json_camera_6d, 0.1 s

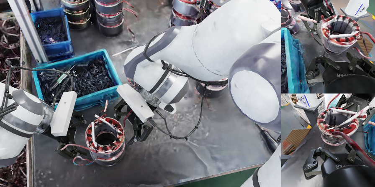R -67 138 883, -57 74 37, -61 -67 41, 88. L -173 160 863, 63 47 62, -8 83 -55, 88. Camera 884, 4 -52 -85
{"right": {"position": [-0.067, 0.138, 0.883], "rotation": [-0.552, -0.009, -0.834, -0.612, -0.675, 0.412], "gripper": 0.088}, "left": {"position": [-0.173, 0.160, 0.863], "rotation": [0.772, -0.298, -0.562, -0.078, 0.832, -0.549], "gripper": 0.088}}

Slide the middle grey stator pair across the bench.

{"right": {"position": [-0.070, 0.145, 0.891], "rotation": [-0.527, 0.008, -0.850, -0.630, -0.674, 0.384], "gripper": 0.088}, "left": {"position": [-0.170, 0.165, 0.874], "rotation": [0.764, -0.275, -0.584, -0.097, 0.846, -0.525], "gripper": 0.088}}
